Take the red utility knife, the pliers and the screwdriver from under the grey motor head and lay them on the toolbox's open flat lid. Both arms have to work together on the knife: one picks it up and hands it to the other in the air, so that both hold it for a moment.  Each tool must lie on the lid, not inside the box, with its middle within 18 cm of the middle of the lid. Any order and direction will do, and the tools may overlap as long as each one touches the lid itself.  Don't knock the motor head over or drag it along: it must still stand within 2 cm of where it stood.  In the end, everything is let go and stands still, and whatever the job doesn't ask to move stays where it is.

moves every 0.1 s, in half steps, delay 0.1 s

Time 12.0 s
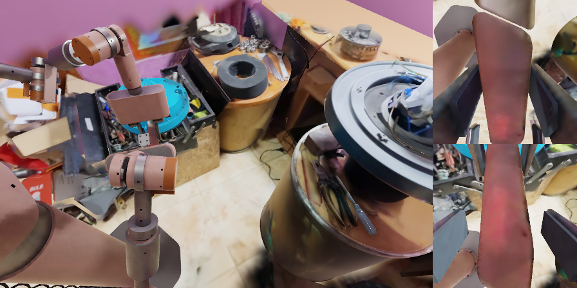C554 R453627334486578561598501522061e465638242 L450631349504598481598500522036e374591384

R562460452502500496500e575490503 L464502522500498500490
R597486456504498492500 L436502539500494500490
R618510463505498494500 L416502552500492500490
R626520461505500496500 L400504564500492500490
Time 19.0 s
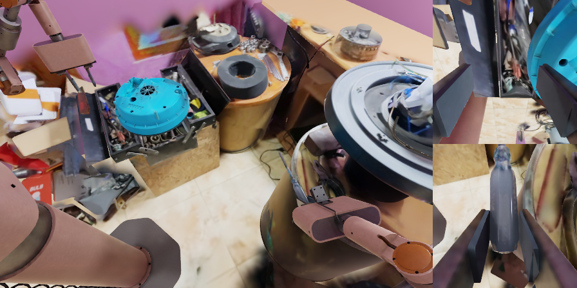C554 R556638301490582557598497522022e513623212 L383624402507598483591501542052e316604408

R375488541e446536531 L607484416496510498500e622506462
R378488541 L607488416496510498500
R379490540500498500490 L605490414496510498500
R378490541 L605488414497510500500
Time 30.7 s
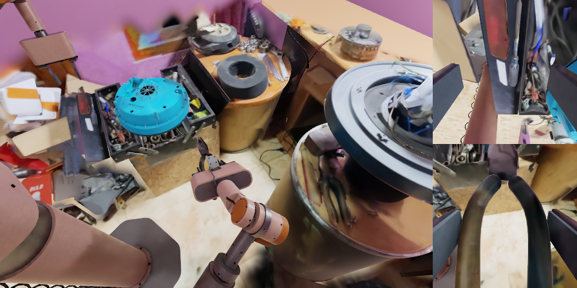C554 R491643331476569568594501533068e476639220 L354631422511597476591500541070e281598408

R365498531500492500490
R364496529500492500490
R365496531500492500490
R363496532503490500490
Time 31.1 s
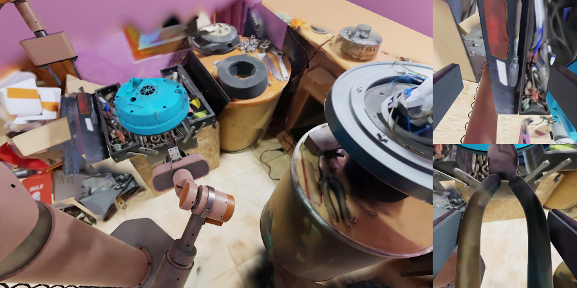C554 R464642337473569567593501537068e463641224 L354631422511597476591500541070e281598408

R364496529503490500490
R365496528500492500490e467498520
R362496530500492500490e478496524
R365500531502490499490
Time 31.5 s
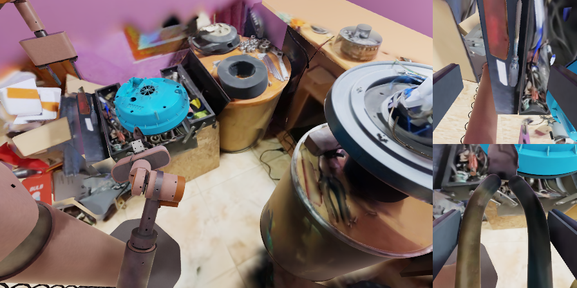C554 R437642344469569566591501542068e452640228 L354631422511597476591500541070e281598408

R366508532500494500490
R367514534500494500490e476492534
R371522539e494492538
R372530540500494497490
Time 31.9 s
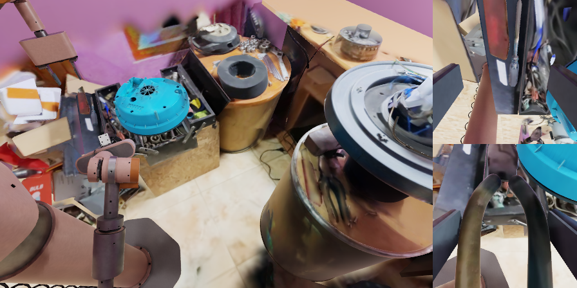C554 R410644351467568565590501545068e445639234 L354631422511597476591500541070e281598408

R384534539
R395536538e487488543
R424524528e513492543
R450518521
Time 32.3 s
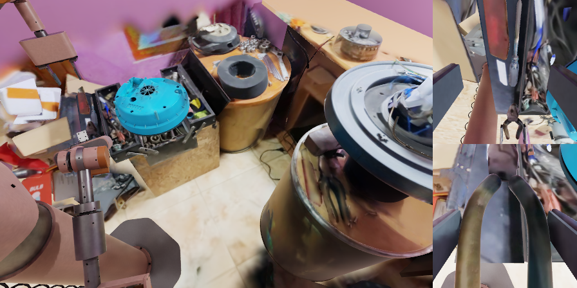C554 R387651359466568564589502546068e440637241 L354631422511597476591500541070e281598408

R476508508
R493502500e509500508
Re512500506
hold
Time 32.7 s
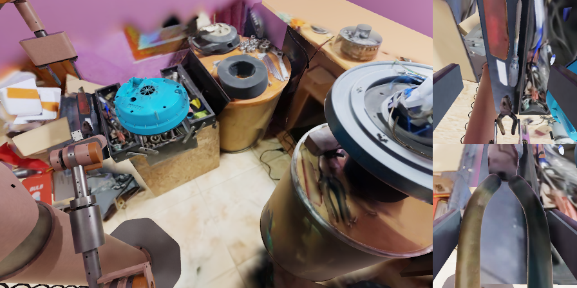C554 R383653361466569564589501546068e441636245 L354631422511597476591500541070e281598408

hold
hold
R497512502
R494526505
R494538505e532502508
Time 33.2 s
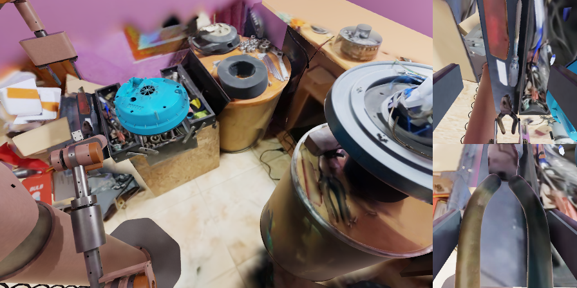C554 R383654362466568565589500546068e442636245 L354631422511597476591500541070e281598408

R495546504e539504511
R498538501
R500526500
R500512500
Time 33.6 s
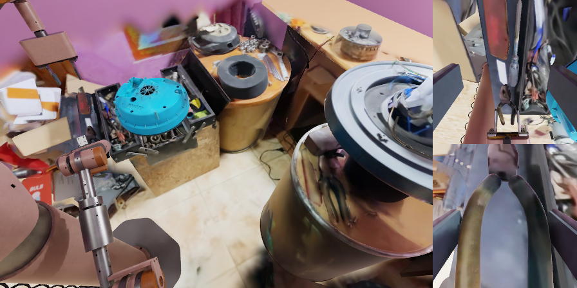C554 R382662362466568565589500546068e447637246 L354631422511597476591500541070e281598408

R500504500e511500504
R500500500500500500514e511500504
R499502498500500500511
R502502499500500500509
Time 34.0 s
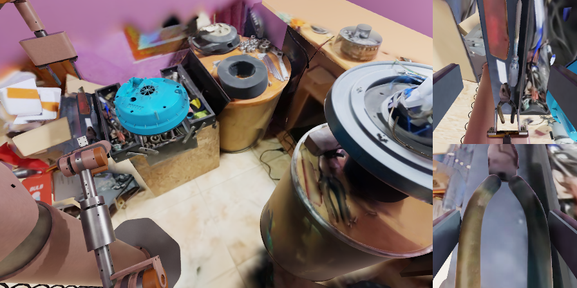C554 R381662362466568565589501546074e448637246 L354631422511597476591500541070e281598408

hold
hold
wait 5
R502482496
R504462492
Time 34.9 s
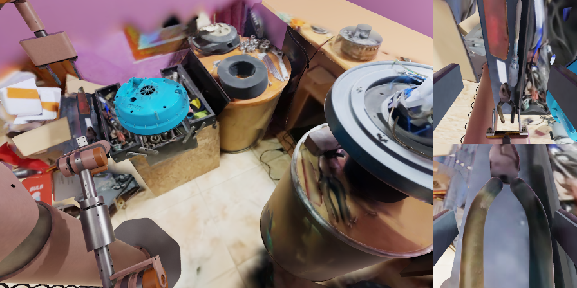C554 R381662362465568565588501547078e448637246 L354631422511597476591500541070e281598408

R510434477
R518416464e523498510
R523416455e533500510
R525420451
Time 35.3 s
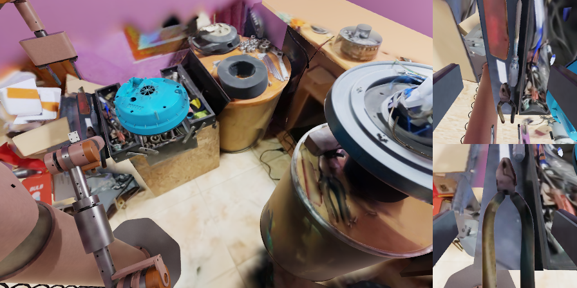C554 R384648356465568565589501546078e450636247 L354631422511597476591500541070e281598408

R520440460
R513460475
R506482488e520496513
R502494496e520496513
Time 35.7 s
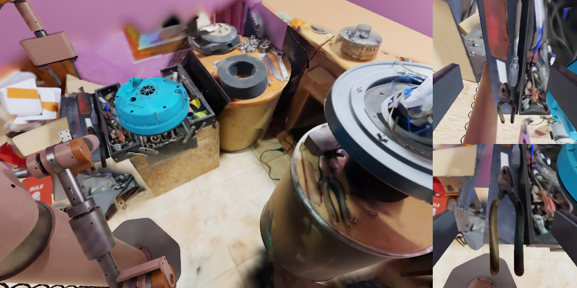C554 R387637349465568565588501547078e453636248 L354631422511597476591500541070e281598408

hold
hold
hold
hold
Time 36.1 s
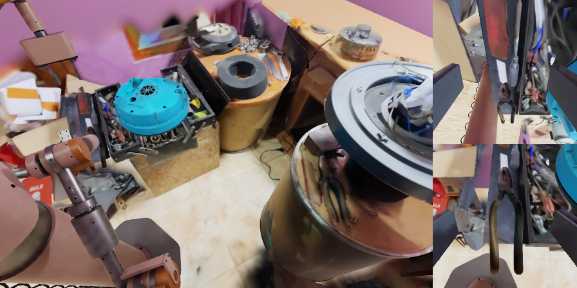C554 R388637349465568565589501547078e455636249 L354631422511597476591500541070e281598408

hold
hold
hold
hold
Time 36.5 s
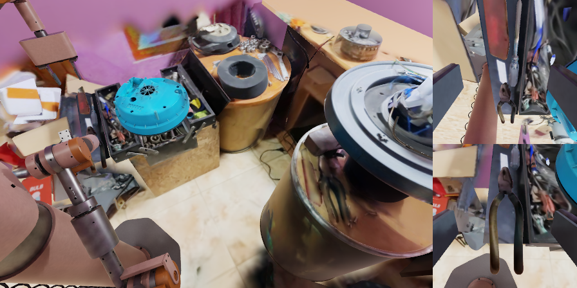C554 R388637349465568565588501547078e455636249 L354631422511597476591500541070e281598408

hold
hold
hold
hold
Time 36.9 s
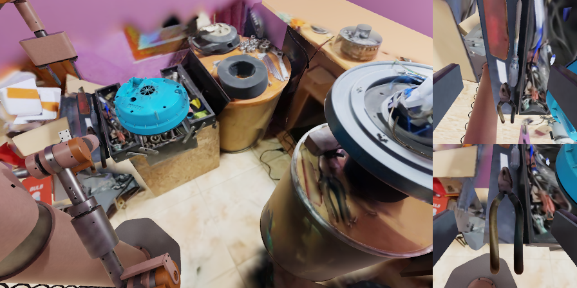C554 R388637349465568565588501547078e455636249 L354631422511597476591500541070e281598408

hold
hold
hold
hold
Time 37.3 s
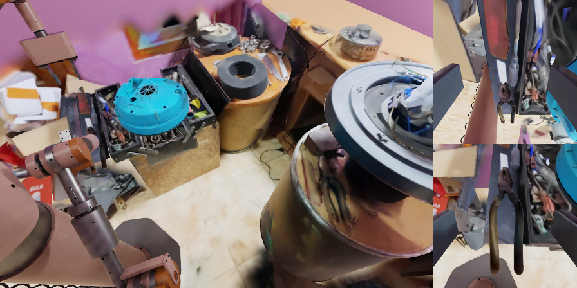C554 R388637349465568565588501547078e455636249 L354631422511597476591500541070e281598408

done
